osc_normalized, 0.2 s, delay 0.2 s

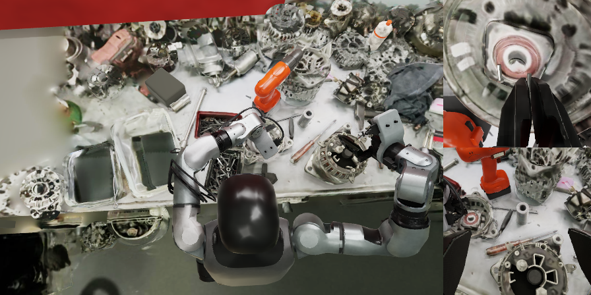R 246 -274 285, 72 33 -61, 40 -92 -3, 82. L 320 -65 41, 12 -20 -97, -50 84 -23, 3. Camera 1 59 958, 30 -1 -95, -3 -100 0

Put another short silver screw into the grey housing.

[0.000, 0.000, 0.000, 0.000, 0.000, 0.000, -1.00, 0.000, -0.002, 0.000, -0.003, 0.003, -0.002, 1.00]
